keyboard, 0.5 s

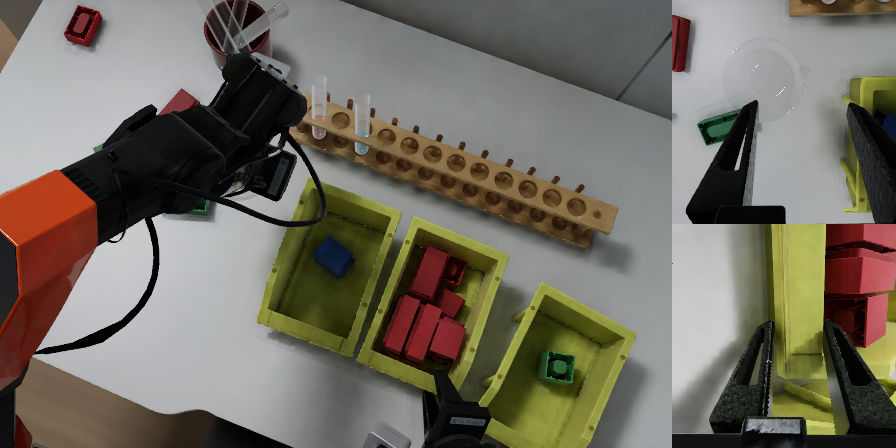R 111 894 66, -14 59 79, 25 -75 61, 27. L -87 792 308, 12 90 41, 92 5 -39, 53. Camera 937, 0 96 28, 100 0 0

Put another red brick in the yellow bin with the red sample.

R> x13 L> a117 f24 w84 k1 q1 l1 z2
